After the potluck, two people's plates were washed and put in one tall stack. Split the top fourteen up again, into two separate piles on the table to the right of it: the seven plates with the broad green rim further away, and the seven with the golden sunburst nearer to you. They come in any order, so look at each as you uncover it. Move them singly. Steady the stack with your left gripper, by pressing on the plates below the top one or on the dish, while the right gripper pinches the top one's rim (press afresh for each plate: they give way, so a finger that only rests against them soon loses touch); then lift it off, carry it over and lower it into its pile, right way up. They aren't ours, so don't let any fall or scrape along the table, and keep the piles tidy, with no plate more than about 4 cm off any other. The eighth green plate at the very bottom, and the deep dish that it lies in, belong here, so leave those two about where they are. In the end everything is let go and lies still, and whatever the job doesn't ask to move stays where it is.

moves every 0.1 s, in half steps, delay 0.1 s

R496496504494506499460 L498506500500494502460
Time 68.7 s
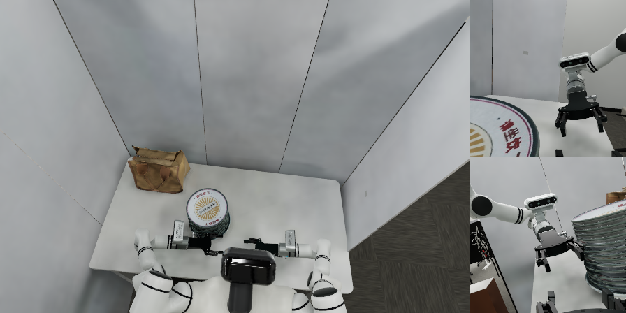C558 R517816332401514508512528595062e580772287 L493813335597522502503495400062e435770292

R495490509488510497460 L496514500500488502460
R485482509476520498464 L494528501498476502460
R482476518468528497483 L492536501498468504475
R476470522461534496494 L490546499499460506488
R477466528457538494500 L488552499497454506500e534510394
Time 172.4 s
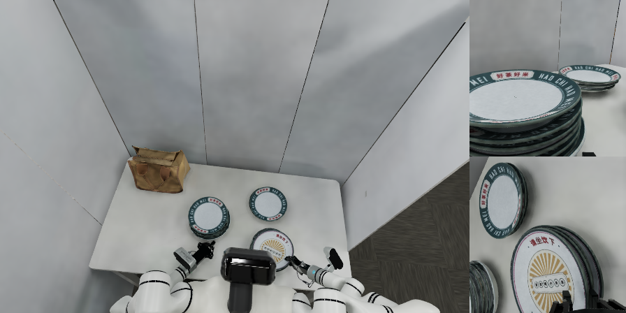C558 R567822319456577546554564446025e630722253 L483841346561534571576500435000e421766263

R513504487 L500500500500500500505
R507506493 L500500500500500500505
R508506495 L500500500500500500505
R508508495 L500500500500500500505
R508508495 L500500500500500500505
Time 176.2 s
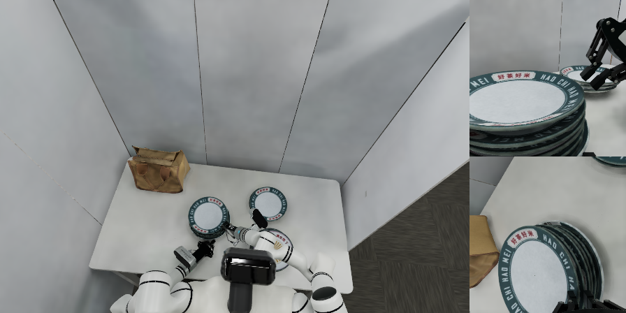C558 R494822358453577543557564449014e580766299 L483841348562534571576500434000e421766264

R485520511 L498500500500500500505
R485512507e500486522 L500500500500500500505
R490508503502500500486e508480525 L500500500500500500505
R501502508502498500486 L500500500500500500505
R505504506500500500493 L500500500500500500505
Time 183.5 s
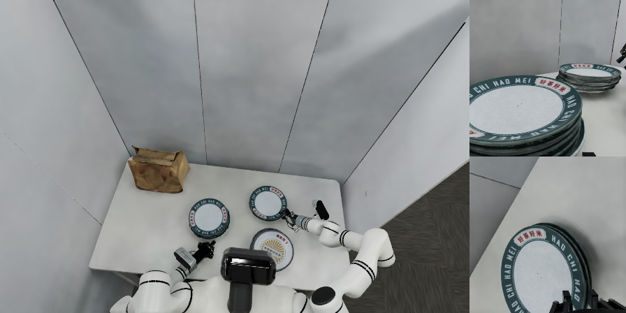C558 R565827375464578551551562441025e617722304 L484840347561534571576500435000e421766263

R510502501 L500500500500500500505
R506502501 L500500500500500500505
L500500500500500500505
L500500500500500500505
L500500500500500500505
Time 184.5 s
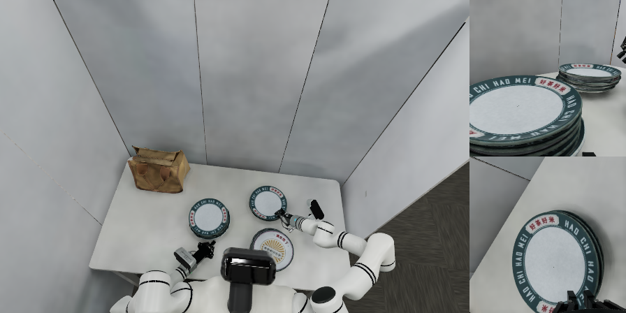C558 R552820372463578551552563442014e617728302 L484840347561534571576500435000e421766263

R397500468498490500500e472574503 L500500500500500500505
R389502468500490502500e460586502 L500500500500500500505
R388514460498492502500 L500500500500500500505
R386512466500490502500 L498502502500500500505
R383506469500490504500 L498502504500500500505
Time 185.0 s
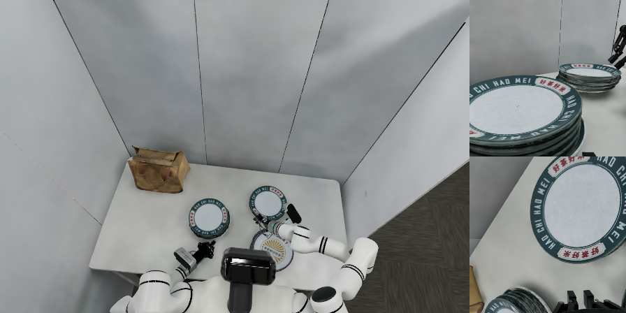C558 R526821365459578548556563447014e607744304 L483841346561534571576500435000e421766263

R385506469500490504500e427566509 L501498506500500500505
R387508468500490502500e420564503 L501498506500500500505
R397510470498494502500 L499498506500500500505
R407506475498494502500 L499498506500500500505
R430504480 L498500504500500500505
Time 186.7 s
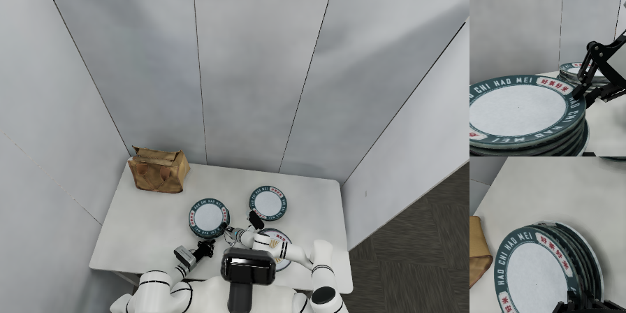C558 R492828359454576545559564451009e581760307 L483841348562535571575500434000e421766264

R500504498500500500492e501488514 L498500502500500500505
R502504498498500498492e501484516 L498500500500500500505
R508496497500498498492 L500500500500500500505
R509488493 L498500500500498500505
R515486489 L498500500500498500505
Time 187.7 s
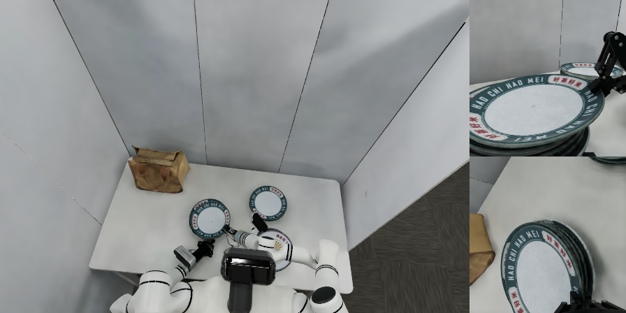C558 R496825355454576545559564451009e586759306 L483841348561535571576500435000e421766264

R500502502500500502508 L500500500500500500505
R496500500e506494503 L500500500500500500505
R496504504511500511500e520514474 L500500500500500500505
R493506511522498522500 L500500500500500500505
R495510507520500524500 L500500500500500500505
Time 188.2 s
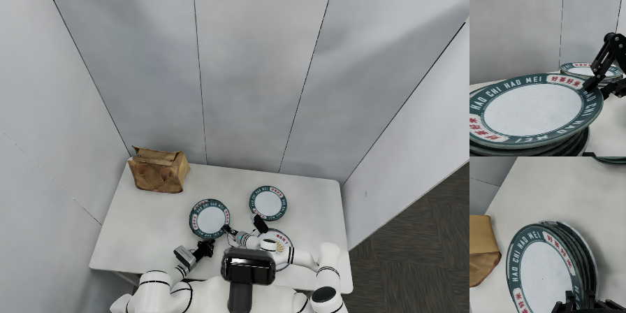C558 R494826357447568551553573457018e587762300 L483841348561535571576500435000e421766264

R491508507520500524500 L500500500500500500505
R488506499510500517481 L500500500500500500505
R491506487495504511481 L500500500500500500505
R493498495498500502492 L500500500500500500505
R498496496498500502492 L500500500500500500505
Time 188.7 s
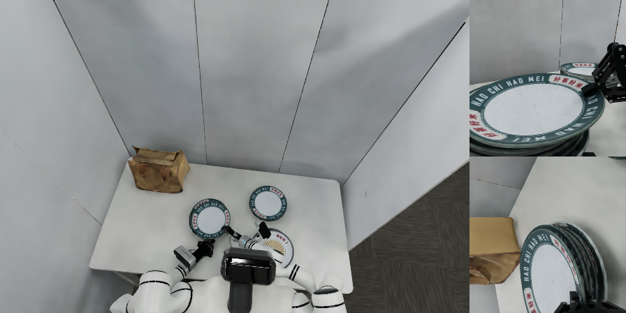C558 R494827358441558557545582464008e587772281 L483841348561535571576500435000e421766264

R496480496498498502492e493506485 L500500500500500500505
R498466496e493508485 L500500500500500500505
R489472495 L500500500500500500505
R488484497 L500500500500500500505
R490490501 L500500500500500500505
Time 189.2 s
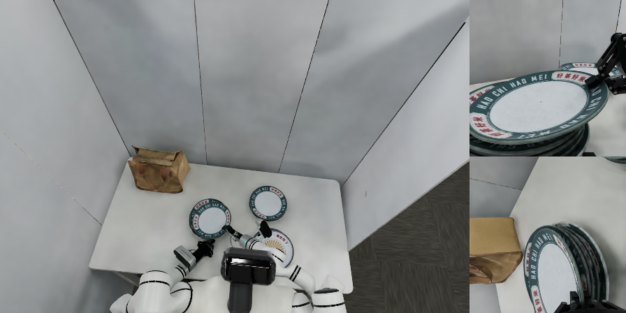C558 R495824357441559556546581463008e587773279 L483841348561535571576500435000e421766264

R490488501 L500500500500500500505
R490488501 L500500500500500500505
R490488501 L500500500500500500505
R492492501 L500500500500500500505
R496496498 L500500500500500500505
L500500500500500500505
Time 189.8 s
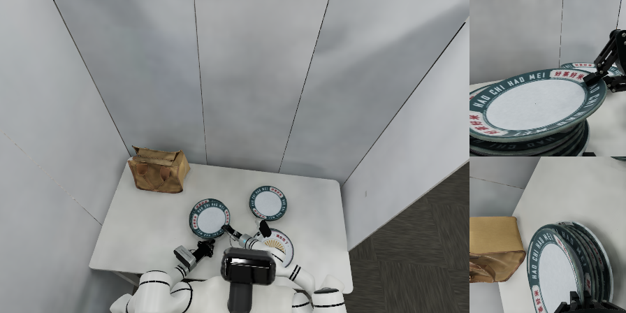C558 R494823357440558556545582464008e587773280 L483841348561535571576500435000e421766264

L500500500500500500505
L500500500500500500505
R510480503 L500500500500500500505
R521460508500502500492 L500500500500500500505
R554454521502506500492e534488495 L502500498500500500505
R579458527500506500492e549482489 L501500494500500500505
R599472531498508502492 L501500492500500500505
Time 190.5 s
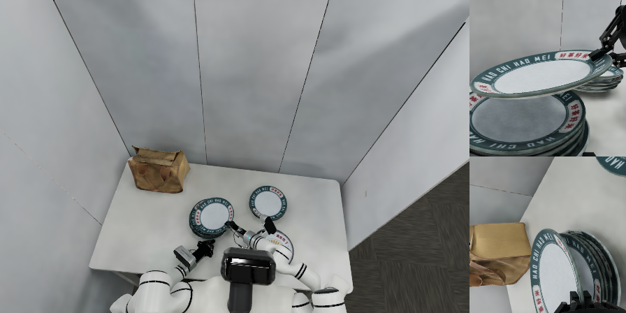C558 R503813361441556558543583464008e594769280 L483841348561535571576500435000e421766264

R603480530498508502492 L505500489500500500505
R610492534500508500492 L505498491500502500505
R610496538502508500492 L506500495500502500505
R612506540500510502492e562446494 L504502496500502500505
R614512539500510502492e558440501 L504502496500502500505
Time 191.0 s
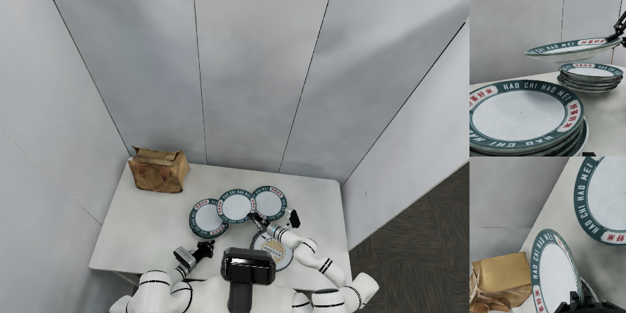C558 R528810370443555561538584461008e611755282 L483841347561535571576500435000e421766263

R612516538500510502492 L504500496500502500505
R612518540500510502492 L506500495500502500505
R613516548502510502492 L504500498500500500505
R618510561508512499492 L502500498500500500505
R582504559514504499492 L500500498500500500505
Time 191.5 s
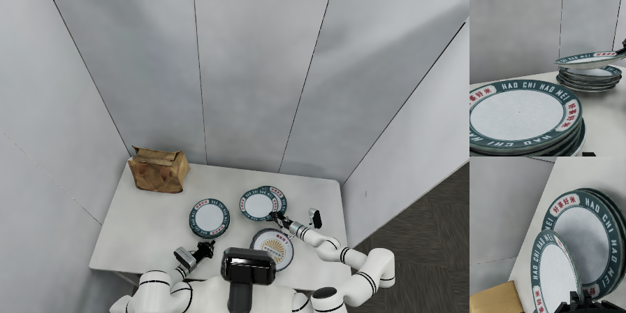C558 R557819377448555565531584455008e620736293 L483841347561535571576500435000e421766263

R541528530508498499492 L500500500500500500505
R517542510e484538501 L500500500500500500505
R501528508e489540491 L500500500500500500505
R500534498 L500500500500500500505
R504536498 L500500500500500500505
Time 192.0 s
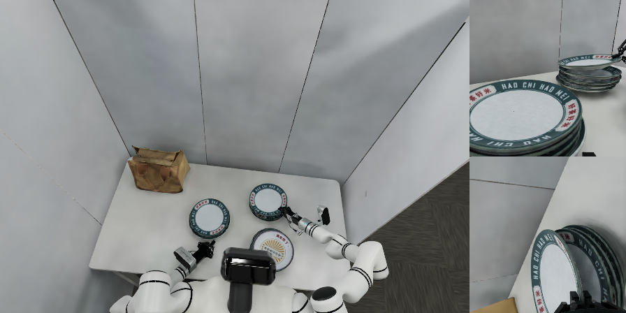C558 R562826381447553567532585458008e617737298 L483841347561535571576500435000e421766263

R500520502 L500500500500500500505
R500514498 L500500500500500500505
R502506500496500496514e505508486 L500500500500500500505
R502500502496500496507e509502485 L500500500500500500505
R506498497489500487513 L500500500500500500505
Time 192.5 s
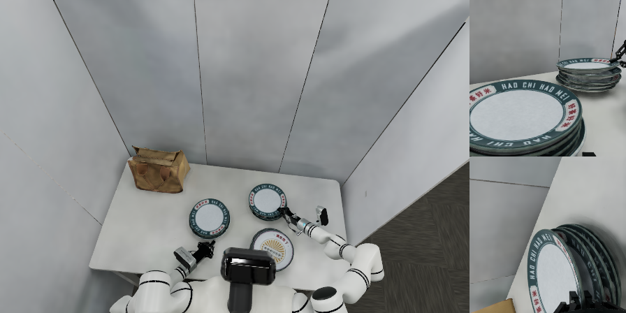C558 R561828382446553566532585458016e616738299 L483841347561535571576500435000e421766263

R510494501478502480508 L500500500500500500505
R514486505478500478507 L500500500500500500505
R520488504480500478500 L500500500500500500505
R522490500482500480500 L500500500500500500505
R522486496484500481500 L500500500500500500505
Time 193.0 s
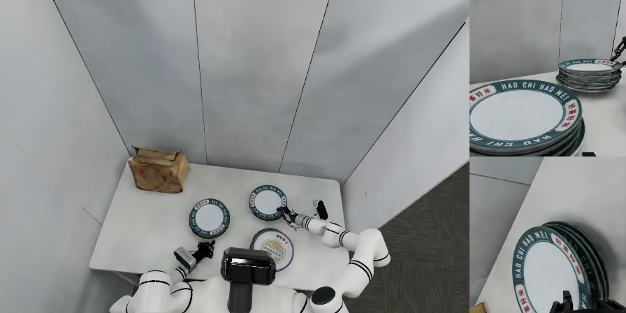C558 R562826379456573553543568441024e616725305 L483841347561535571576500435000e421766263

R531486485491498487500 L500500500500500500505
R538486478497496490500 L500500500500500500505
R533494487499496492500 L500500500500500500505
R518500500 L500500500500500500505
R513502505 L500500500500500500505
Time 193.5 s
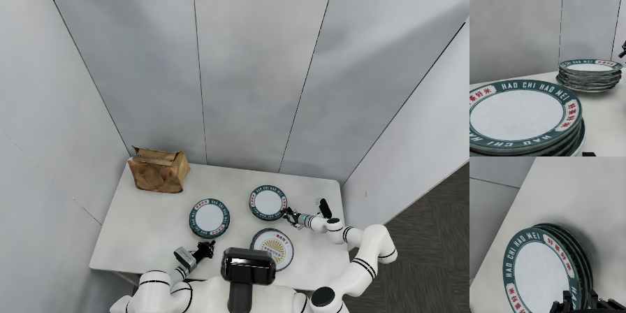C558 R566824375459578548547563438024e617717306 L483841347561535571576500435000e421766263

R511500505 L500500500500500500505
R511500505 L500500500500500500505
R511500505 L500500500500500500505
R506500503 L500500500500500500505
R506500503 L500500500500500500505
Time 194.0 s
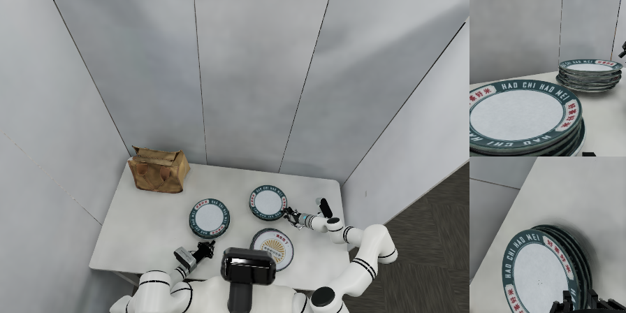C558 R566824375460578549548563439024e617717306 L483841347561535571576500435000e421766263

L500500500500500500505
L500500500500500500505
L500500500500500500505
L500500500500500500505
R475496492500500500489 L500500500500500500505
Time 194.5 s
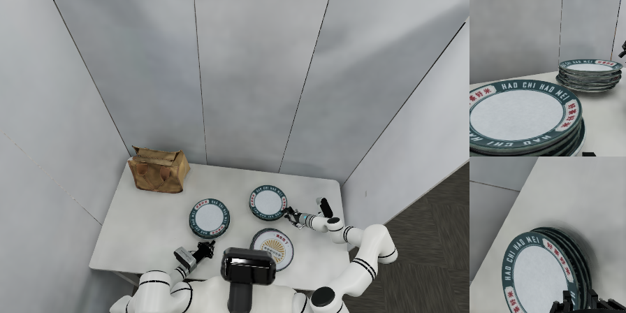C558 R567824375460578549548563438025e616717306 L483841347561535571576500435000e421766263

R450490485500498500489 L500500500500500500505
R418484478502494500493 L500500500500500500505
R401484477504492500500 L500500500500500500505
R389490474502490500500 L500500500500500500505
R393498474502492500500 L500500500500500500505
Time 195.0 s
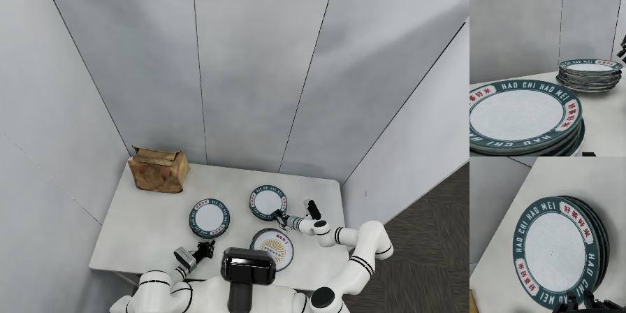C558 R548821370459577549551563442015e612719309 L483841347561535571576500435000e421766263

R389504472502490500500e477568510 L500500500500500500505
R389510470502490500500e476586502 L500500500500500500505
R395526456494498503500 L500500502500500500505
R390522460498492500500 L500500504500500500505
R384516467500490502500e440582506 L498500504500500500505
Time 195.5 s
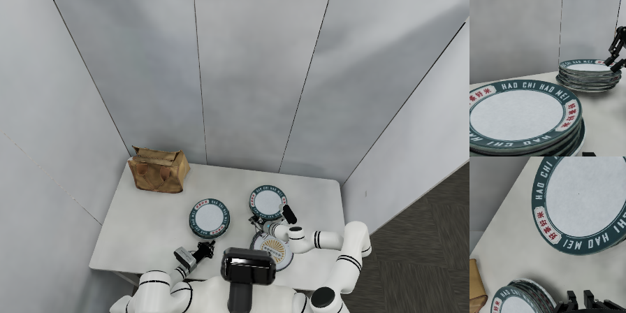C558 R521823364457577547556564447015e602734314 L484840347561535571576500435000e421766263

R387516468502490502500e435590494 L499502506500500500505
R404526461 L497502506500500500505
R411518470498494500500 L499498506500500500505
R432510482 L498498504500500500505
R446508485e461540488 L498498504500498500505
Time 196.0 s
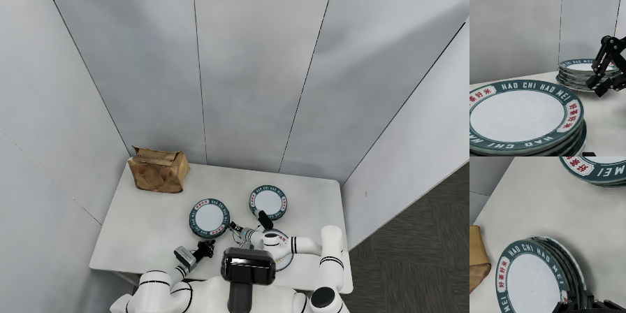C558 R499827358454577545559564451015e589747315 L483841348562535571575500434000e421766264

R471504493e480534484 L498500504500498500505
R489506489 L498500502500500498505
L498500502500500500505
L500498502502500500505
L500500500500500500505
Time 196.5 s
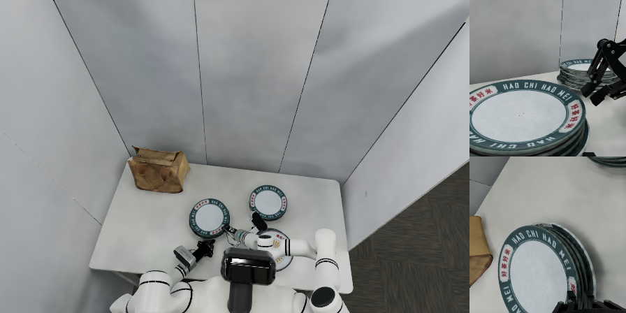C558 R495827357454576545559564452015e585751314 L483840348562534571576500434000e421766264

L500502500500500500505
L500500500500500500505
R493512507 L500500500500500500505
R487522513 L500498500500500500505
R483520508 L500500500500500500505
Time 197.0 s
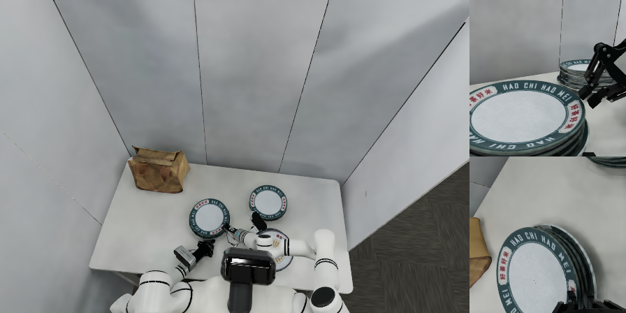C558 R495830359455577546559564451015e583752313 L483840348562534571576500434000e421766264

R484514503 L500502500500500500505
R490508501500500502485 L500502500500500500505
R494504501500500502485 L502498502500500500505
R498504498500500500493 L500498500500500500505
R500504498500500500493 L498500500500500500505
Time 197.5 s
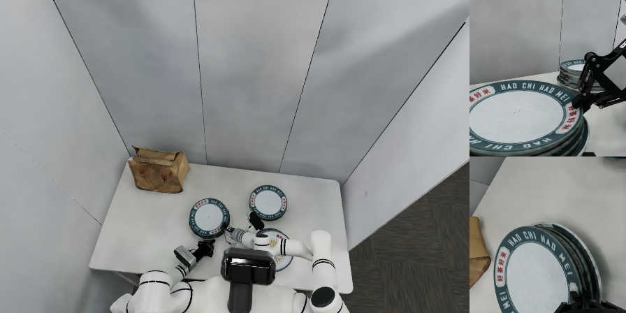C558 R492832360454576546559565451007e581753313 L483841348562535571576500434000e421766264

R503496494500500500493 L498500500500500500505
R507488491 L500502500500500500505
R513484487 L500500500500500500505
R517484484 L500500500500500500505
R517490486 L500500500500500500505
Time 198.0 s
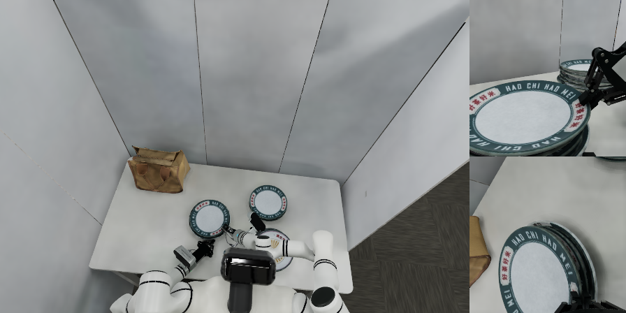C558 R494829357454576546559565451007e583753312 L483841348562534571576500434000e421766264

R519496490 L500500500500500500505
R512500495500500498514 L500500500500500500505
R504502500500500498513e503508492 L500500500500500500505
R500502500500500502510e505514487 L500500500500500500505
R498502498500500504500 L500500500500500500505
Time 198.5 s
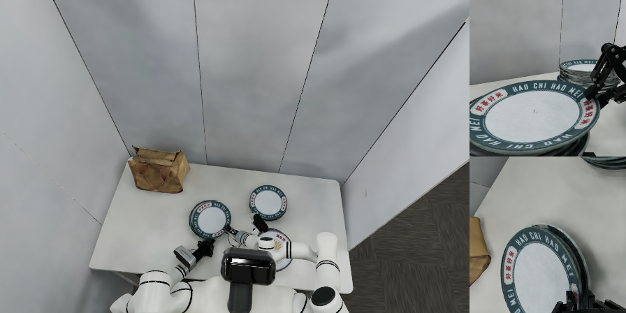C558 R496829356454576546558565451018e587756308 L483841348562534571576500434000e421766264

R496504504511500513500 L500500500500500500505
R493506507520498522500 L500500500500500500505
R492514503520498524500 L500500500500500500505
R488510503519500526500 L500500500500500500505
R491512491504506520481 L500500500500500500505
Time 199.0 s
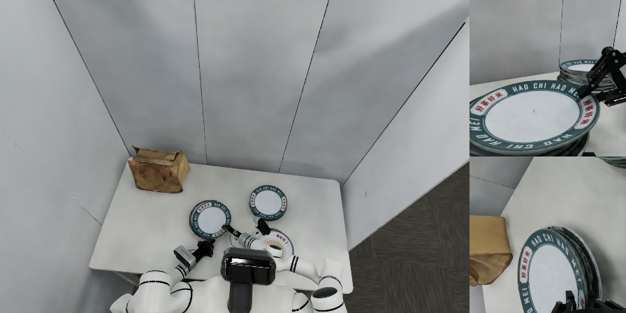C558 R495830359442559556548581466018e589768291 L483841348562534571576500434000e421766264

R493502493499504508481 L500500500500500500505
R496496498500500502491 L500500500500500500505
R498494498500500500492e488510479 L500500500500500500505
R498478498500500500492e488510477 L500500500500500500505
R493464495 L500500500500500500505
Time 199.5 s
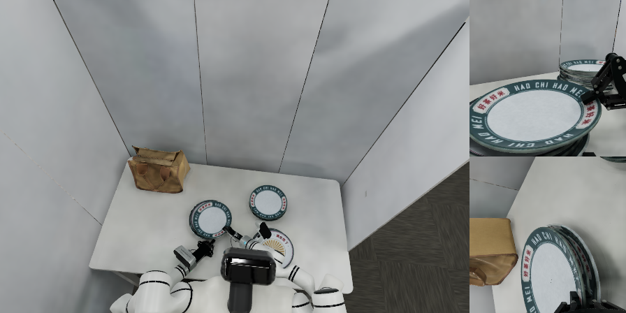C558 R495830358442558557546581464008e586773280 L483841348562534571576500434000e421766264

R492472499 L500500500500500500505
R496488502 L500500500500500500505
R498494502 L500500500500500500505
R498494502 L500500500500500500505
R498494502 L500500500500500500505
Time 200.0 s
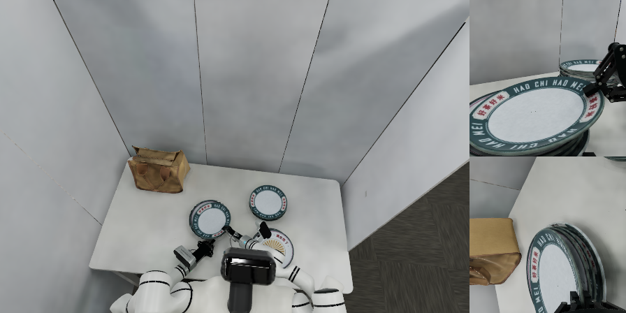C558 R495827358441558557545582464008e586773279 L483841348562534571576500434000e421766264

R498494502 L500500500500500500505
R498494502 L500500500500500500505
R498494502 L500500500500500500505
R498496502 L500500500500500500505
R498496500 L500500500500500500505
L500500500500500500505
L500500500500500500505
L500500500500500500505
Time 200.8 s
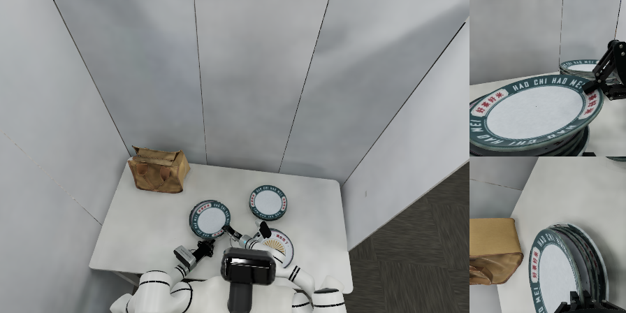C558 R494826358441557557545582464008e587773279 L483841348562534571576500434000e421766264

L500500500500500500505
R510482503 L500500500500500500505
R523464508 L500500500500500500505
R552456519502506502493 L502500496500500500505
R579460525500512502493e538490474 L501500494500500500505
R597468529500514500493e541488470 L501500492500500500505
